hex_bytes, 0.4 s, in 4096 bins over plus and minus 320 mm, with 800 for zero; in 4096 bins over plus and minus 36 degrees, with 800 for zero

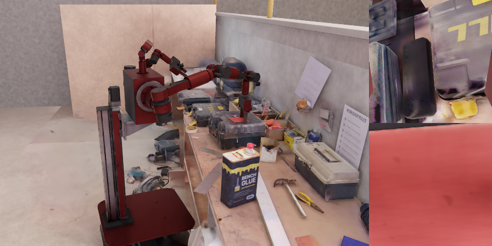R 390 705 2029, 0 100 0, 7 0 -100, 80. L 5 518 2576, 73 62 28, 1 39 -92, 52. Base. Head -20 38. Camera 901, 0 34 94, 100 0 0

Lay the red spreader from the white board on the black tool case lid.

802801819800800800002800800800800800800729800800800800800
